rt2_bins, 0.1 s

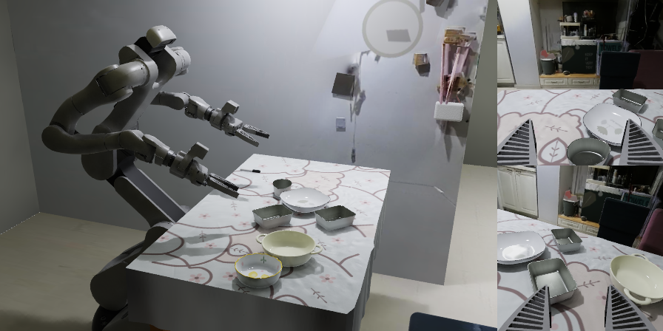R 377 -159 155, 85 27 -46, 36 -92 13, 74. L 341 248 222, 94 -3 -34, -3 -100 1, 119. Camera 979 -1667 842, -32 88 -34, 94 34 0

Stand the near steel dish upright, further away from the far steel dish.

0 133 144 116 121 134 143 145 128 128 128 128 128 128 3
